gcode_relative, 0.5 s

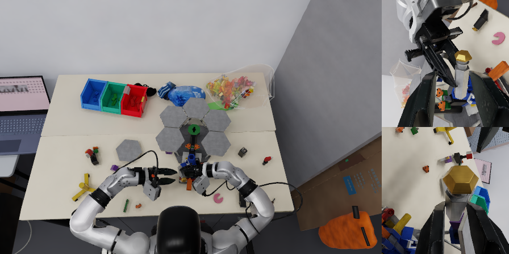R 269 -7 202, 10 90 -43, 43 35 83, 20. L 238 28 247, 13 -93 -36, -54 24 -81, 32. Camera -16 -21 1102, 47 -2 -88, -1 -100 1

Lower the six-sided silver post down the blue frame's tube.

T1 G91 G1 X9.0 Y6.4 Z4.0 A3.7 B-0.3 C0.3 S0.0
T2 G91 G1 X0.0 Y0.0 Z0.0 A0.0 B0.0 C0.0 S33.2
